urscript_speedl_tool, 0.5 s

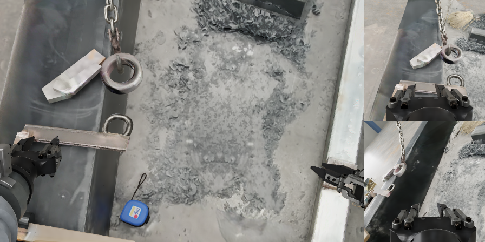R 250 884 261, -68 50 53, 71 62 33, 37. L -239 844 300, 2 75 66, 100 -2 -1, 40. Camera 973, 0 93 37, 100 0 0

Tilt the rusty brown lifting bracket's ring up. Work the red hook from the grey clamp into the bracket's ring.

speedl(in_tool([-0.028, -0.088, 0.119, 0.24, -0.01, 0.42]), a=5) # right
rq_move(160) # right
speedl(in_tool([0.093, 0.051, 0.078, 0.05, -0.17, -0.07]), a=5) # left
rq_move(151) # left
